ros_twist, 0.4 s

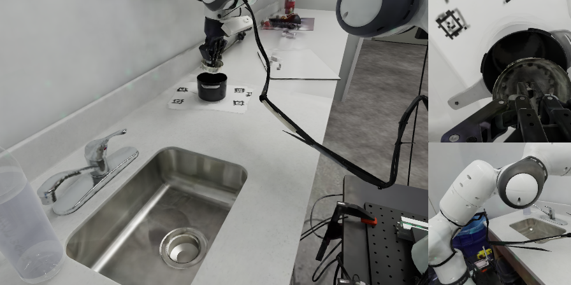R 700 -418 122, 13 -4 -99, 28 96 0, 11. Camera 347 478 460, 29 -77 -57, -93 -36 0

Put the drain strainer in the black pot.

twist: {linear: {x: 0.011, y: 0.003, z: -0.058}, angular: {x: 0.00, y: 0.00, z: 0.00}}
gripper: {position: 0.000}
